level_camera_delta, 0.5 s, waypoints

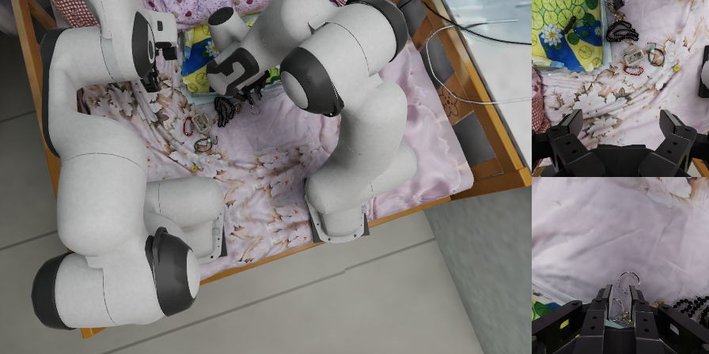R -36 1152 439, 23 93 -28, -80 2 -59, 19. L -270 875 402, -2 100 -1, 12 -1 -99, 85. Camera 1214, 0 99 16, 100 0 0

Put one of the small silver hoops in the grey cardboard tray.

R515517487501496502501
